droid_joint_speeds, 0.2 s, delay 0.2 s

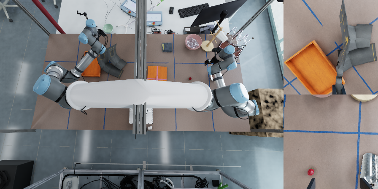R joints 84 -95 106 -90 139 8, 465 -706 227, 2 9 -100, 5 -99 -9, 87. L joints -70 -127 -100 -51 -130 17, 593 436 316, -13 11 -99, -61 -79 0, 12. Camera -175 -30 1576, 23 1 -97, 1 -100 -1

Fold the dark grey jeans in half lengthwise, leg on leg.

[0.00, 0.00, 0.00, 0.00, 0.00, 0.00, 0.00, -0.34, -0.19, 0.27, 0.55, 0.01, 0.19, 1.00]
